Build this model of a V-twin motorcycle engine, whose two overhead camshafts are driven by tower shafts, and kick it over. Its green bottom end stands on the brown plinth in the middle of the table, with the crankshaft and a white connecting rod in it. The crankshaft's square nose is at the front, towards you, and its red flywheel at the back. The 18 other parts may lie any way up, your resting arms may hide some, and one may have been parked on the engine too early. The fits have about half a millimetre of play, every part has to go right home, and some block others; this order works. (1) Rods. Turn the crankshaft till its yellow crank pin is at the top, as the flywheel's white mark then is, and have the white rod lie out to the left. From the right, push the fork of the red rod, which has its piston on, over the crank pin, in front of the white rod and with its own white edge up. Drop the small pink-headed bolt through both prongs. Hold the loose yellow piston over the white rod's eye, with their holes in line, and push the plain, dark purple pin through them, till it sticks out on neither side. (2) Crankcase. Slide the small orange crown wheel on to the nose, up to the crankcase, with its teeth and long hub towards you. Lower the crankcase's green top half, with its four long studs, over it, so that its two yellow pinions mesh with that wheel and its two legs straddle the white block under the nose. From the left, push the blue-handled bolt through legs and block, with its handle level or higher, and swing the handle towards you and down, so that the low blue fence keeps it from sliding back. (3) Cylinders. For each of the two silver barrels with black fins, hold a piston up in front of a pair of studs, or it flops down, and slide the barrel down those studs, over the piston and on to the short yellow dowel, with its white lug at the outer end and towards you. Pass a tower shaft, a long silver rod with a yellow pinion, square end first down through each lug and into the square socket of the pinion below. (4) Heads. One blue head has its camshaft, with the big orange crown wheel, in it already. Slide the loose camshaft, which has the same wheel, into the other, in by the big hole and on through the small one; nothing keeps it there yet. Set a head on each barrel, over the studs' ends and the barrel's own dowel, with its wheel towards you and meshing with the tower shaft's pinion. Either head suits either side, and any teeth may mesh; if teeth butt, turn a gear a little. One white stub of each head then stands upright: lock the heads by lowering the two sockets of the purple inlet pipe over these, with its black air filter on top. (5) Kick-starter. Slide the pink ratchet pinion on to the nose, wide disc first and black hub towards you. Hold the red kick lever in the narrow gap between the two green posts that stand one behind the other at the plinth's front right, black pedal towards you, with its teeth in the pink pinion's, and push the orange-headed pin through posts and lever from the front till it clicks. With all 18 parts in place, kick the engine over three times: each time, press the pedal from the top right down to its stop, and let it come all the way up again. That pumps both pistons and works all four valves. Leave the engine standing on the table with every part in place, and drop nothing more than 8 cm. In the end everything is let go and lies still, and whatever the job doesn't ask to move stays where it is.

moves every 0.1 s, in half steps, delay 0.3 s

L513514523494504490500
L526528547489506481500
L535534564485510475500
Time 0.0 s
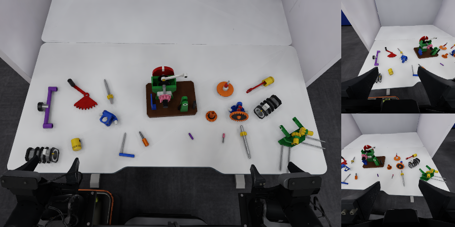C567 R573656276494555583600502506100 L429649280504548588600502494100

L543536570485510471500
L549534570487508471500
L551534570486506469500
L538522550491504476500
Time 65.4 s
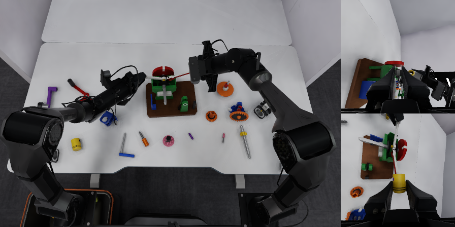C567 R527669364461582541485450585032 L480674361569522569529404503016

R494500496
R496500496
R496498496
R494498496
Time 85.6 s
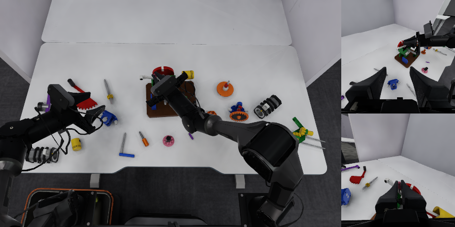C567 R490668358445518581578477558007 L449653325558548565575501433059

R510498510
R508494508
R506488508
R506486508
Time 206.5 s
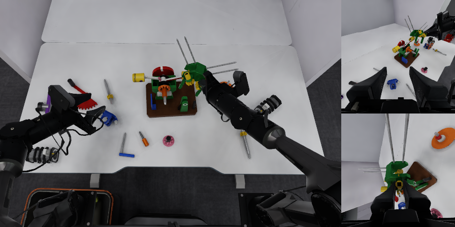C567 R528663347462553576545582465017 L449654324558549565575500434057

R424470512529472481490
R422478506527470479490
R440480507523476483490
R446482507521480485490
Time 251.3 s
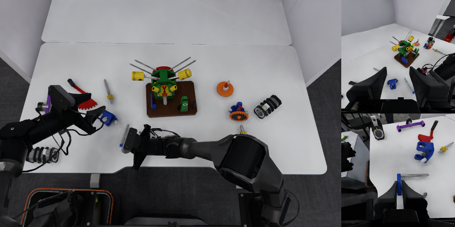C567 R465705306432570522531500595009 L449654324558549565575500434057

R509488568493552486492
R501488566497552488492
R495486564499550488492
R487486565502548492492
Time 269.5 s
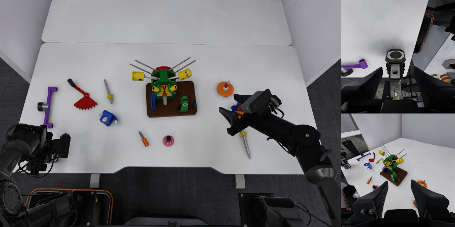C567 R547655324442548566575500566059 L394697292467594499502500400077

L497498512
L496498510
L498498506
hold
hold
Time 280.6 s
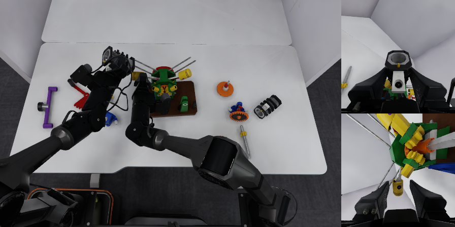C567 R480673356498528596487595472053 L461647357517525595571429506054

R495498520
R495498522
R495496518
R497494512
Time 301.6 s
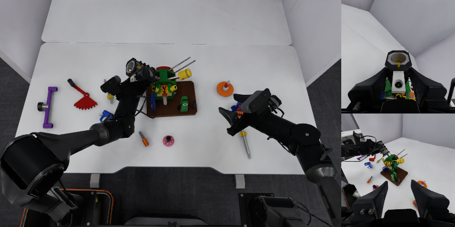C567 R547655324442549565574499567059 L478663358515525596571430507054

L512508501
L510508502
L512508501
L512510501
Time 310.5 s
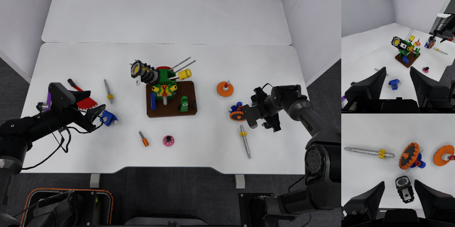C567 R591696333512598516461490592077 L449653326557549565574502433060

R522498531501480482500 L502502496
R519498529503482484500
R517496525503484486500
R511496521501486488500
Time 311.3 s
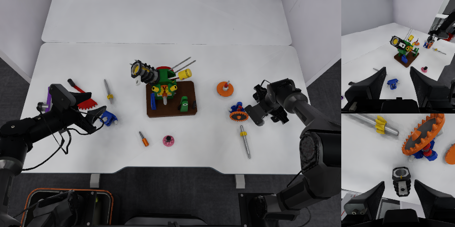C567 R598697338524596517447498585077 L449654325558549564574500433060

R505494518504490494500
R503496514504492496500
R501496512502494496500
R501496512502494496500
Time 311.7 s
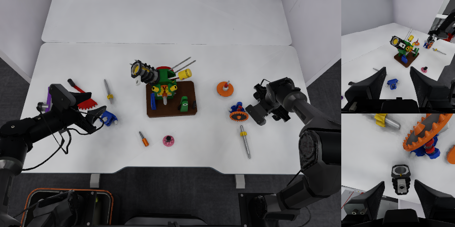C567 R599697340526595518445500583077 L449654325558549564574500433060

R501496512502494496500
R500496508502494498500
R500498506
R498498504
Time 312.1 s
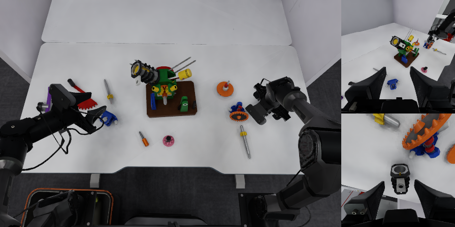C567 R599697341527595518444500583077 L449654325558549564574500433060

hold
hold
hold
R504510504
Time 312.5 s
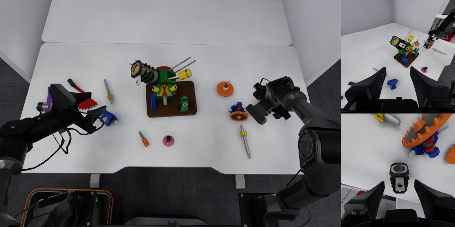C567 R599697341527594519442500581077 L449654325558549564574500433060

R506520506
R508524506
R508520504
R510518502502502498500
R512518499
R510518498
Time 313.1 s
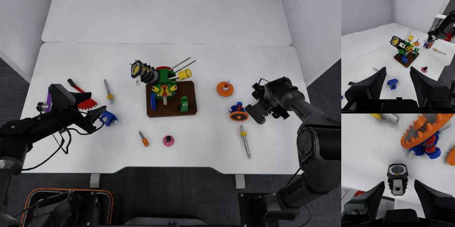C567 R599699343527594520440500580077 L449654325558549564574500433060

R510522494
R510522494
R510518492
R508512490
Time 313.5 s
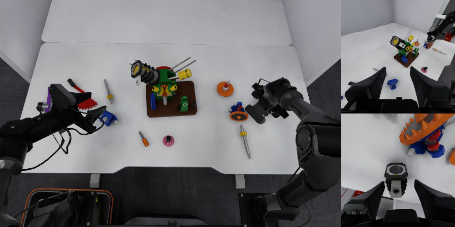C567 R600701344527594522440499580077 L449654325558549564574500433060

R506510490
R506508490
R505508488
R505508488
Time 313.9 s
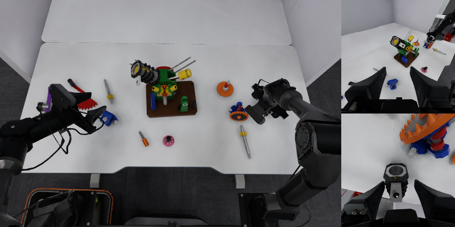C567 R601703345528594522440499580077 L449654325558549564574500433060

R504506490
R502504496
hold
R500500498498500500460
R500500500500500500460
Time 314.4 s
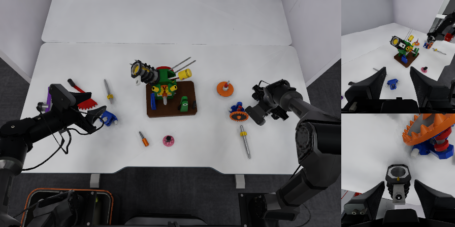C567 R601703343528594521441500581077 L449654325558549564574500433060

R500500500500500500460
R500500500500500500460
R500500500500500500460
R500500500500500500460
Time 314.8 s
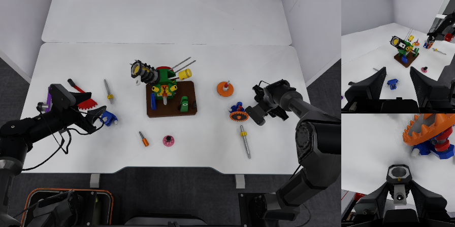C567 R601703343528594521441500581054 L449654325558549564574500433060

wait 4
R498476500 L509508512490494490500
R498452500 L519516525477486483500
R494440500508510506490 L526524535467480478500
R488432505519522511490 L528526543463476478500
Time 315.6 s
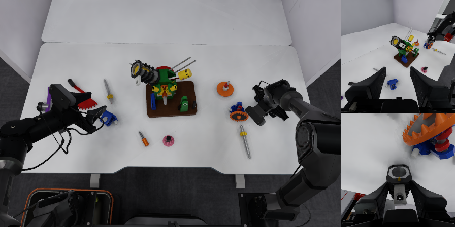C567 R601703343528594521441500581054 L450654325559549564574499433060

R481436513527530517490 L528522549465474478500
R477442515531536519490 L531522553465472478500
R469450518531538523490 L529518555467468480500
R463454520531540525490 L529514555469466481500
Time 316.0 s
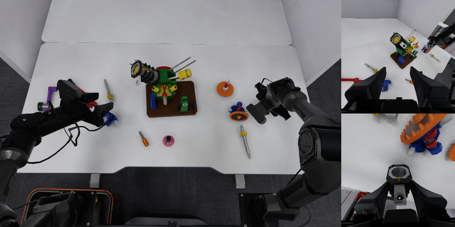C567 R600696343526594523448494585054 L455658329559554560579475444060

R453458526531538529490 L527504559473462481500
R447460529532536531490 L527500561477462479500
R443462529530536533490 L523490563483460479500
R441464527530536533490 L521486561485460479500
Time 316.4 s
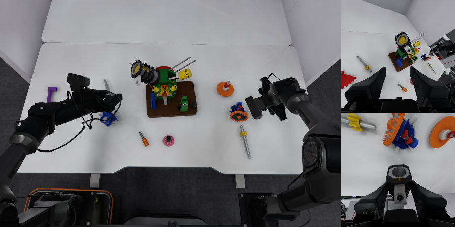C567 R597691344522593530469478592054 L460661337556558559583456466060

R437464527530536535490 L521474561491460478492
R437464525530534537490 L521466561493460476492
R435464523528534537490 L523456561497460472495
R435462521526534539490 L525450559497460470500
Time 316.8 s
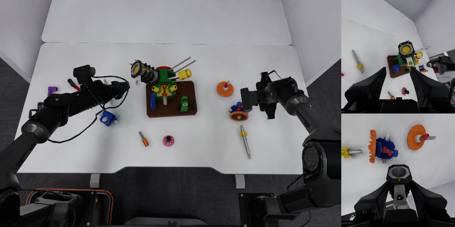C567 R589689347515592537492464593054 L465660345551558564581442489057

R435460519526534539490 L527448555498460468500
R435458517526534541490 L528446551498462464500
R437456517526532541490 L534448544498464464500
R437454517526532541490 L538448538498466462500
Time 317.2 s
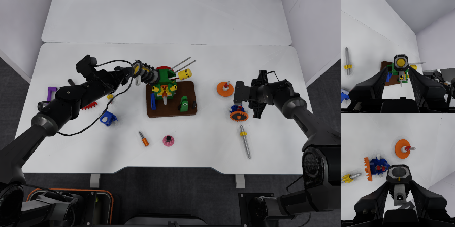C567 R580687348506589544517455588054 L469653354545553572570429508052

R439452515526532543490 L545456530496470460500
R439448513526530545490 L549462526494474460500
R441444513526530545490 L557474517490476460500
R443440513526530547490 L565484511488478459500
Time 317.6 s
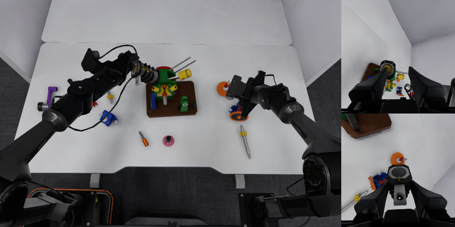C567 R571684348498585552542453578054 L475646359542545579550416522052

R447436515526530547490 L572498503484480459500
R453434514524530547490 L578506498484482459500
R459434516524528545490 L580518494484486465500
R463434516524526543490 L580524490484486469500
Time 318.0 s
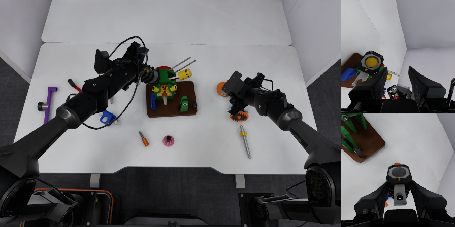C567 R563680348490579560563458565054 L485644360543543580524410536052

R471442515522520535490 L564518493489490479500
R473442515522518533490 L558524493489488481500
R475442515520518533490 L558532491487486481500
R477440515520518533490 L560538489483484479500
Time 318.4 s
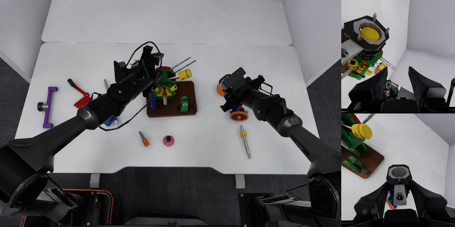C567 R558675349485572568579468552054 L498650357546545577505412548052

R477438515522518533490 L557546485483484483500
R477436515522518535490 L553552485483480485500
R477436515522518535490 L547554488485478487500
R475432517520518539490 L542560490485472489500
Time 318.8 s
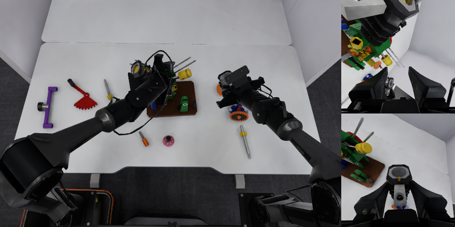C567 R556671350482566573588478542054 L507658354545549575491419558052

R473428517522520543490 L536564490487466489500
R479436515520516535490 L524544497494472492500
R479436517520516539490 L512532507502466494500
R477432519518518543490 L505524518508460494500
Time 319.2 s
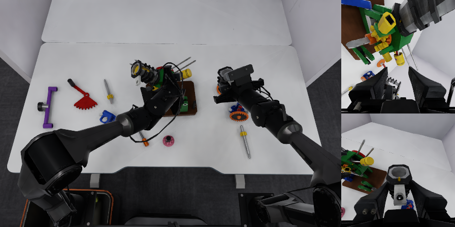C567 R553667351479559578594492532054 L514670350539554575477427565052

R471428521518518551490 L495508528518454493500
R469426522519518553490 L488492533524454491500
R465426524519516555490 L483478531524462493500
R463428524519516553490 L485468527524470495500
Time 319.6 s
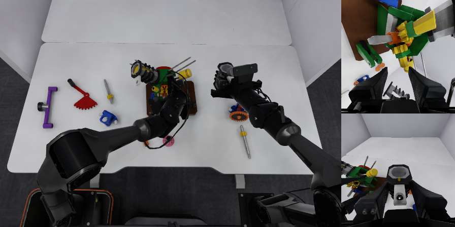C567 R550662353476552582597511521054 L515678351525554581461429559052

R465434526516514551490 L493472516518484499500
R467436528514514547490 L500478510514492501500
R469436528512514549490 L504482506510498504500
R467434528512512549490 L508484504508500504500
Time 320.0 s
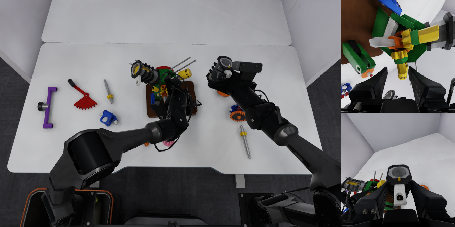C567 R545657355472542587593535513054 L512676355511546588448427544052

R469434528512512547490 L508484504508502504500
R471434525512510543490 L508484504508502504500
R479440521512508531490 L504488502506500504500
R485444519511506525490 L502492502
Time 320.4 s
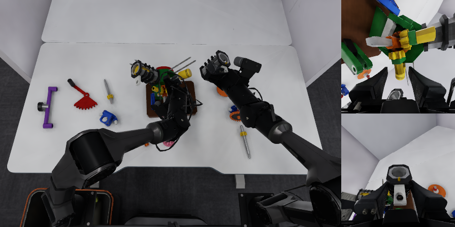C567 R540654358470535589583556505054 L512676355510544589447426542052

R487446517513506523490
R485454513513504519490
R483460511513502513490
R484464509512502509490
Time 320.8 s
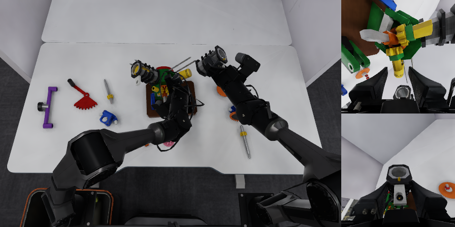C567 R538651360470532590575566502054 L512674355509542590448424540052

R484466509512502507490
R484466509514502505490
R486468507512502503490
R490468506512500503490
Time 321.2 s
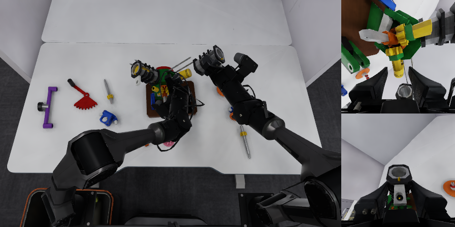C567 R536651360469530590572569501054 L512674355509542590449424540052

R490468504510500504490
R490468504510500504490
R490468504510498502490
R492468504510498502490
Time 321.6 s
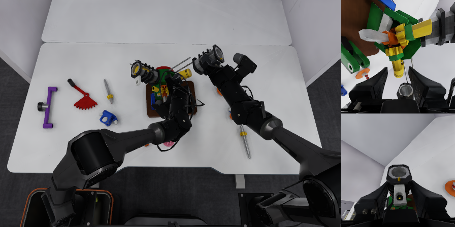C567 R536651361470529591571570501054 L512674355509542590449424540052

R494470504510500502490
R496476504508500502490
R500482504506500502490
R502490502
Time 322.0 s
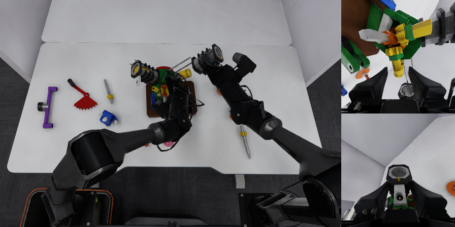C567 R535650361469528591571570503054 L512674355509542590449424540052

R504494502
R502496500
hold
L501504512
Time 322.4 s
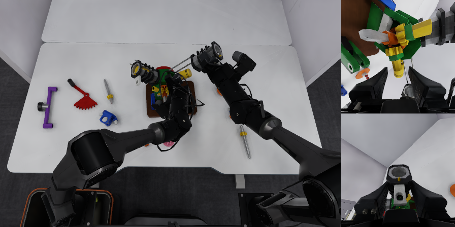C567 R534648361469525592571570504054 L512674355509542590449424540052

L501506522500498502500
L501508526
L499506520
L495508520
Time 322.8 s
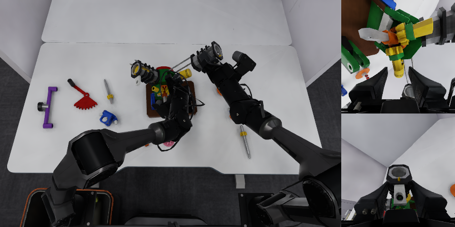C567 R534648361469525592571571504054 L513674356509542590449424540052

L497508518500498502500
L497508520
L499508516
L497506516
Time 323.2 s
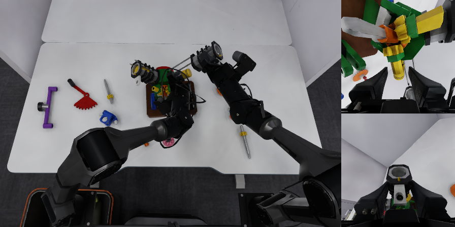C567 R534648361469525592571571505054 L514675359508541591450423539052

L497506518
L499504514
L498504510
L500502506
